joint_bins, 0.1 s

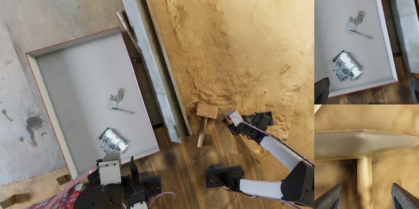R joints -26 118 45 -11 -8 -57, 276 -341 29, 15 8 -99, 52 -85 1, 55. L joints 14 74 89 -80 7 10, 269 276 412, 44 -2 -90, 2 -100 3, 90. Camera 475 166 904, -6 -7 -100, -9 -99 8

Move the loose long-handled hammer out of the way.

128 128 128 128 128 128 158 128 128 128 128 128 128 255
